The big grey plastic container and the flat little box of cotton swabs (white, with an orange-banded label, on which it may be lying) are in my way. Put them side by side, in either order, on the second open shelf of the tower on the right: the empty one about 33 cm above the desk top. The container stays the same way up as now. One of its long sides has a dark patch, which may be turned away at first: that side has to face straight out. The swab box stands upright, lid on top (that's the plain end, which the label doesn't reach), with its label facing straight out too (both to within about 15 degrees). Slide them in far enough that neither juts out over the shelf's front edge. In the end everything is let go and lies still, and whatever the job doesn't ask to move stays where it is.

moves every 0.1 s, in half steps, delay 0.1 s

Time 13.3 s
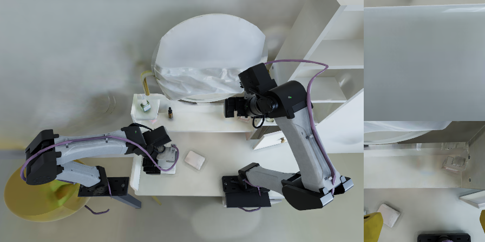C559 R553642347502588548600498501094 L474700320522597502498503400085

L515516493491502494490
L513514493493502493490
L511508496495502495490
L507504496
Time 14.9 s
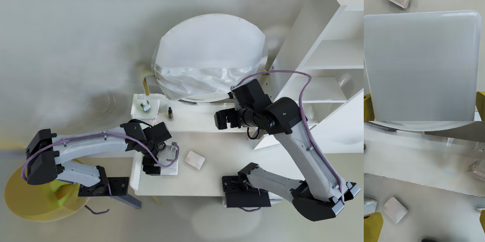C559 R542651343481584551596505528094 L474693318523597496494498400094

R434512497517462515500 L431440481500514508500
R432514496518460517500 L425440481500516508500
R440516494515466515500 L436446485502514508500
R434516489516462517500 L440442484501514506500
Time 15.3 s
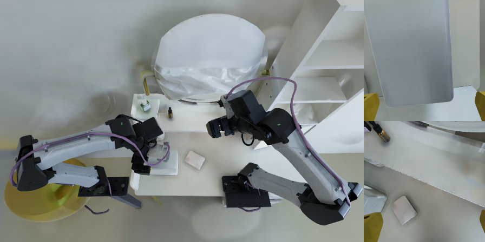C559 R534657340468580550589508545094 L465685316521598495487498401094

R424516489520456518500 L440446484501512506500
R415526483520450520500 L440450486501510504500
R410526480521446522500 L444452487502510502500
R408522478523446524500 L457460488502508502500
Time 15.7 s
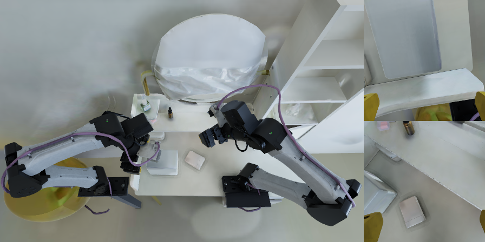C559 R524664337453576546577510563094 L458678315521598495482499402094

R405516476526446527500 L467468490
R405514472526446527500 L478478492
R407512472526446529500 L483484495
R406510470526444529500 L487486497
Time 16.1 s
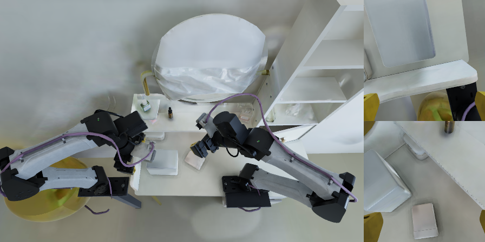C559 R512673332437569536557509582094 L456676314520598494480498402094

R408510468527444531500 L489486498
R413512465524446530500 L489486498
R419514461522448528500 L489486498
R439496472519462523500 L491486498
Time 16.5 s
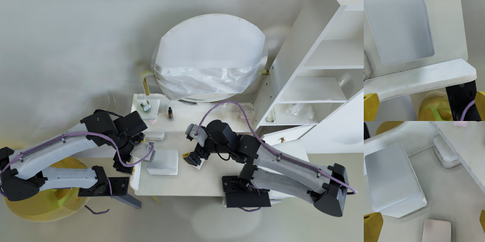C559 R502682327425561524535507594094 L455675314520598494480498402094

R445492472517466523500 L494492499
R450492475517468521500 L496496499
R458496476514474518500
R465498477511476516500
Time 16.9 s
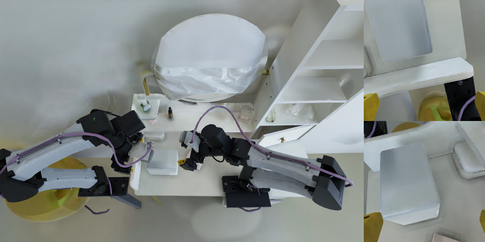C559 R496685324419556516521503598094 L454674314520598494480499402094

R469496478509478514500
R471498479509478514500
R476492482507482513500
R480492484506484511500
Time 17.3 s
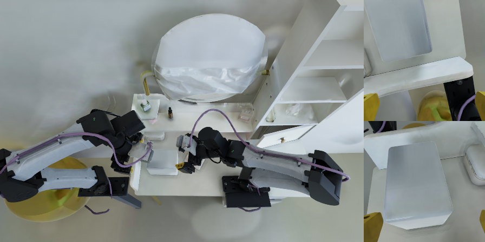C559 R493688322417555511514502599094 L454674314520598494480498402094

R482494483506486509500
R482498481506486507500
R486502482504486507500
R489502484503488505500
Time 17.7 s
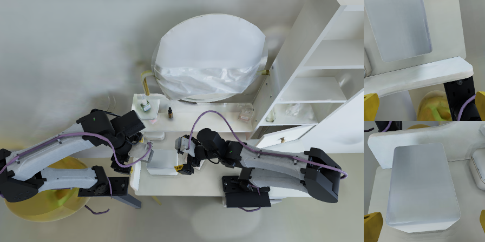C559 R492689320416554508510501600094 L454674314520598494480499402094

R489502486503490505500
R489498488501492506500
R492494489501492506500
R492492491501492506500
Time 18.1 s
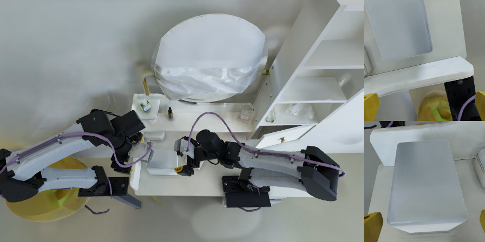C559 R492691319416554506508501600094 L454674314519598495480499402094

R492490491501494506500
R493490493501494506500
R493492493501494506500
R494492493501496504500
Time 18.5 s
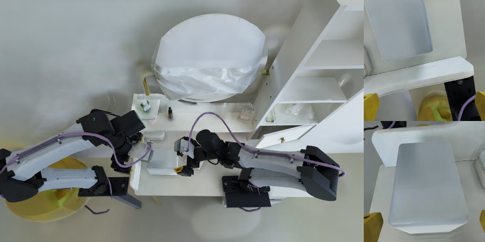C559 R491690319415552505506500600094 L454674314519598495480499402094

R497496495
R499498496
hold
hold
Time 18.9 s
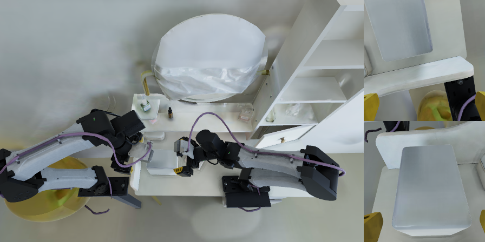C559 R491689318414552504505500600094 L454674314519598495480499402094

hold
R495496503503500504500
R487492507506500507500
R483506506506500507500
R481520506
R485532505
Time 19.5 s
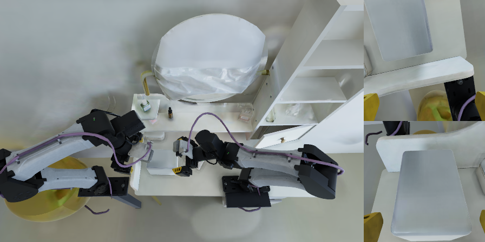C559 R489691318413550504504499600094 L454674314519598495480499402094

R487532507502502502500
R487524507
R487520509503504504500
R490516510
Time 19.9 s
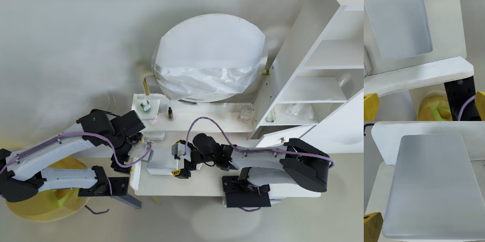C559 R488697318414551503503500600094 L454674314519598495480499402094

R492516510500504502500
R494514509
R495512507
R499512506500504500500
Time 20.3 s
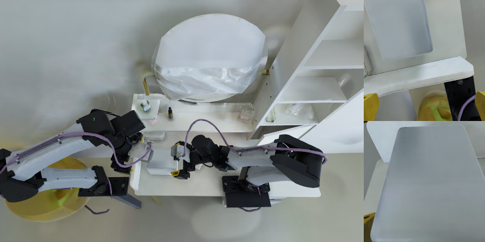C559 R487700318414551503503500600094 L454674314519598495480499402094

R499510506
R499506506500504498469
R499506506500504498469
R501506504499504496480
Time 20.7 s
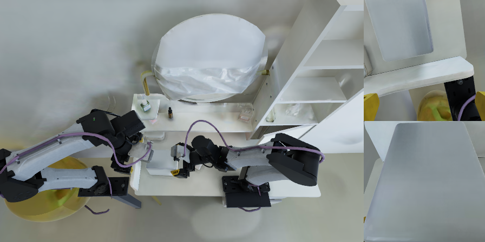C559 R487701318414551503503499600085 L454674314519598495480499402094

R501504504500504498479
R501504504500504498479
R505504503496504493490
R508502500496504489490
R510490500494502489490
R512478500494502489490
